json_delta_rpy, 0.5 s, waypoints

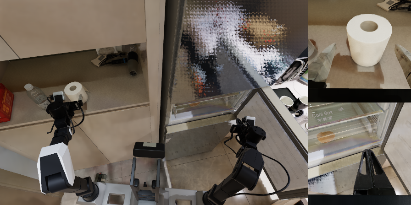R 366 -469 239, 95 -7 -31, -8 -100 -1, 0. L 380 439 366, 93 28 -24, 29 -96 -1, 100. Camera -94 -30 1048, 57 4 -82, 6 -100 -1

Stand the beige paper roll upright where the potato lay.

{"right": {"position": {"x": -44.8, "y": -52.0, "z": 42.2}, "rotation": {"roll": 0.1, "pitch": 4.6, "yaw": -11.5}}, "left": {"position": {"x": 62.5, "y": 12.2, "z": -15.8}, "rotation": {"roll": -0.3, "pitch": 0.2, "yaw": -0.6}, "grip": 1.00}}
